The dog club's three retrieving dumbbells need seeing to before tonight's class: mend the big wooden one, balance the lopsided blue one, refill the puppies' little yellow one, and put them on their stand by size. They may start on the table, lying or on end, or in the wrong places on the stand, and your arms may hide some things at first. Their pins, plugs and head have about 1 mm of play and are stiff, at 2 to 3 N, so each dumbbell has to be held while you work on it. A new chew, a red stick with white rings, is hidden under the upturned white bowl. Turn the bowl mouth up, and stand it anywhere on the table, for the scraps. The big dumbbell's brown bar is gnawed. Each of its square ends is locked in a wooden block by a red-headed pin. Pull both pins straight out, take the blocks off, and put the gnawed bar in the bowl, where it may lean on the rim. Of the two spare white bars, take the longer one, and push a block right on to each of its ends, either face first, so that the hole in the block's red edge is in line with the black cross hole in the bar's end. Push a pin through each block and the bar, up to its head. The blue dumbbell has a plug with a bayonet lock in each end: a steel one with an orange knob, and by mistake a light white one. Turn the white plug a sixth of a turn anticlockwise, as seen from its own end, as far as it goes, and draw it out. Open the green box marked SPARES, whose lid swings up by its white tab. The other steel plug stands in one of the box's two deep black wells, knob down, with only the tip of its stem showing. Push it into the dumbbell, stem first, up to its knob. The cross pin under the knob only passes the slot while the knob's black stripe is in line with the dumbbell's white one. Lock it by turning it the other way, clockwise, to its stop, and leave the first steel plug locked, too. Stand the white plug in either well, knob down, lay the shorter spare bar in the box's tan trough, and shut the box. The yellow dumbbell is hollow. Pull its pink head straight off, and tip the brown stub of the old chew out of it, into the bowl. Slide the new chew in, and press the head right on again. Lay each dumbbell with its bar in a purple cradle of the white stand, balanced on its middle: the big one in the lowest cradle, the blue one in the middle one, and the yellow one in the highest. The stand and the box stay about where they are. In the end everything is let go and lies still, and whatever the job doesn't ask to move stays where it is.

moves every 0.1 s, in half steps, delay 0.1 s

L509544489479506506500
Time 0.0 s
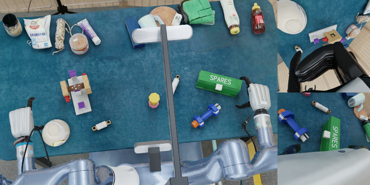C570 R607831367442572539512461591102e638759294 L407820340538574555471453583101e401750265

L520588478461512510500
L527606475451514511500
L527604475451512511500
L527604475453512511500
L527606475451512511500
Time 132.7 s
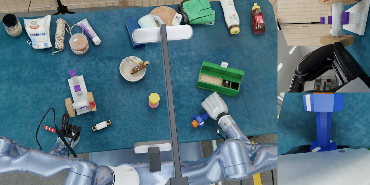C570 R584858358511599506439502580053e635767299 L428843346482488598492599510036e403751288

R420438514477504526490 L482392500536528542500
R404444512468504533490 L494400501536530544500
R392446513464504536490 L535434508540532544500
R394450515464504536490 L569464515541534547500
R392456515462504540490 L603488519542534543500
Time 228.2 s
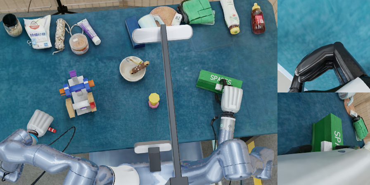C570 R591851380460562567522436573050e612804289 L403868338505600499537500593032e410769300

L498500500500500500471
L500502498500500500492
L500502498500500500492
L500500498500500500492
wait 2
L504480500498502500492
L506460501
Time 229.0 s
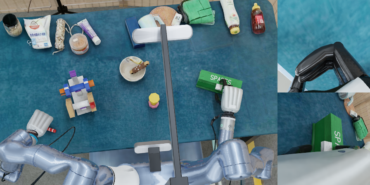C570 R591851380460562567522436573050e612804289 L403867337505600498536500593012e410767301

L529438509502518500492
L557430512502530500492
L587432517502540500492
L600436521502546500492
L613456518500542500492
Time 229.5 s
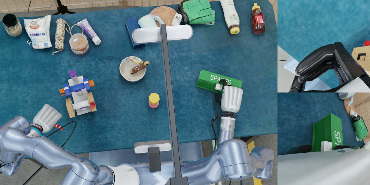C570 R591851380460562567522436573050e612804289 L419851340504600497560500580012e413755309

L615472520500534500492
L623488519498530500492e536468540
L622494521500528500492e538474536
L625496519500526498492
L625500519500526500492
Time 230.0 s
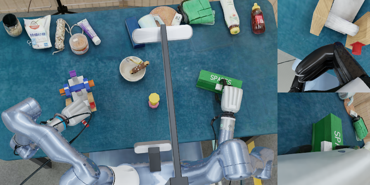C570 R591851380460562567522436573050e612804289 L450848345503600496579500561012e423747321

L627500519500526500492
L627498519500526500492
L625498519500526500492
L625500519500524500492
L627500519500526500492
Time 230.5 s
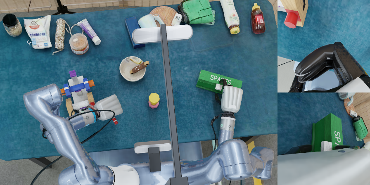C570 R591851380460562567522436573050e612804289 L482848350502600496591500542012e440745331

L627500518500526500492e568490523
L625498519502526500492e569492517
L625498519500526500492
L621512519500530500492
L617526518502536500492
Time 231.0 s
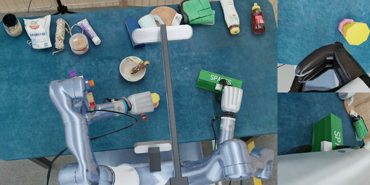C570 R591851380460562567522436573050e612804289 L514849355502600495598499521012e458746336

L609548512502542502492
L605562511504548500492
L582568507504542500492
L558566500504532502492
L530550497502518502492
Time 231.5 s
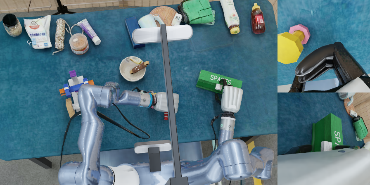C570 R591851380460562567522436573050e612804289 L537863359500600495599499488012e474761335

L509534495500508500492
L498518498
L498506498
hold
hold
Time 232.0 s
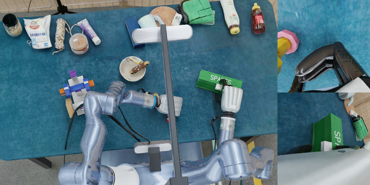C570 R591851380460562567522436573050e612804289 L538867358500600495599499485012e477769333

hold
L498500500502500502536
L498500500502500502536
L502500502500500500523
L504498504500500498507
L502500500500500500505
hold
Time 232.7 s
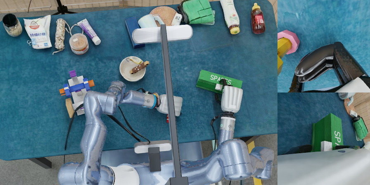C570 R591851380460562567522436573050e612804289 L538867358500600495599500485037e476768334

hold
L492472495498498498500
L485444490496496498500
L466418498489486493500
L445408502481478490500
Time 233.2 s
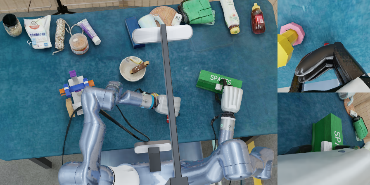C570 R591851380460562567522436573050e612804289 L534858356502600490599497489037e472759335

L427410508475472489500
L419414509471470487500
L420436516467466484500
L427456522464460482500
L434480531456454481500
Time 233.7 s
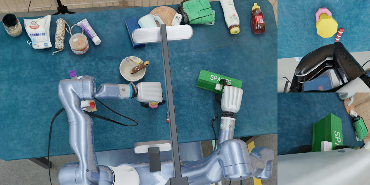C570 R591851380460562567522436573050e612804289 L516840358521591465597486521037e458748336

L439492540452448479500
L451508541452448479500
L462516534452450479500
L505536533456452481500
L541554531456454481500
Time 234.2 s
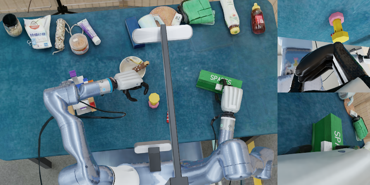C570 R591851380460562567522436573050e612804289 L506842368557563448573490568037e448757334

L558556520462462482500
L552552518471470487500
L533528510485484492500
L510510501496494498500
L498500504
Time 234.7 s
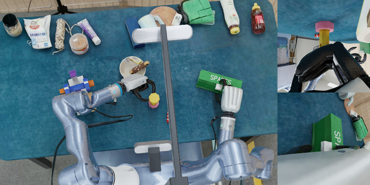C570 R591851380460562567522436573050e612804289 L516851371574546450557499582037e451768333

hold
hold
hold
L506508497
L513514493
L515518490
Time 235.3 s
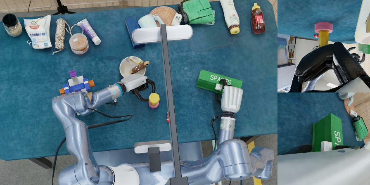C570 R591851380460562567522436573050e612804289 L517853370574545450556499583037e451769333

L511514493
L509510495
L509510495
L509512495
L509512493
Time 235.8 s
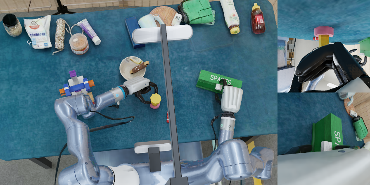C570 R591851380460562567522436573050e612804289 L520856368574545450556499583037e453771332

L509510495
L504506496
hold
hold
hold
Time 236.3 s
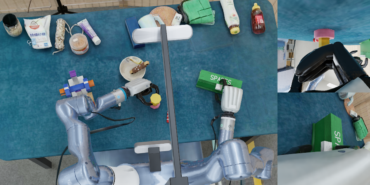C570 R591851380460562567522436573050e612804289 L521857368574545450556499583037e453773332

hold
R500500500500500500516 L502500500500502502460
R500500500500500500516 L502500500500502502460
R500500500500500500508 L500498500500502500482
L500498500500500500481
L500498500502500500481
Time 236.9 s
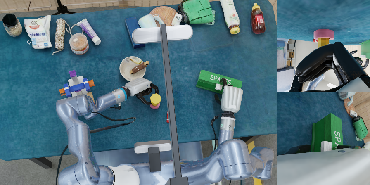C570 R591851380460562567522436573056e612804289 L521857368573546450557500582023e453772332

hold
hold
hold
L498480502
L498460502504502500490
L494446501522516500490
